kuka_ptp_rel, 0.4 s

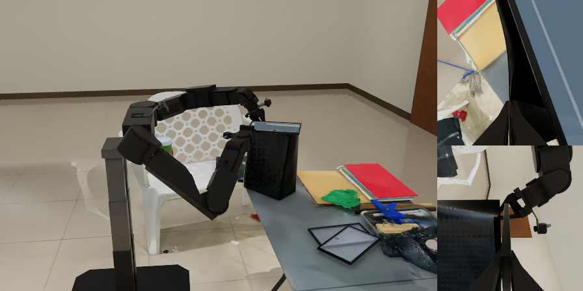R joints -53 16 39 -102 37 39 -12, 598 75 352, 38 92 1, -2 0 100, 10. L joints 93 -47 -80 88 79 2 -70, 685 230 331, 53 -18 -83, -59 -78 -21, 2. Torso joints 100. Base. Camera 270 -1754 958, 9 93 -34, 100 -10 0

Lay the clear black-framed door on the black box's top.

R: PTP_REL {A1 -0.05, A2 -0.64, A3 0.46, A4 0.65, A5 0.31, A6 -0.38, A7 0.00}
R: GRIP(0.0)
L: GRIP(0.0)
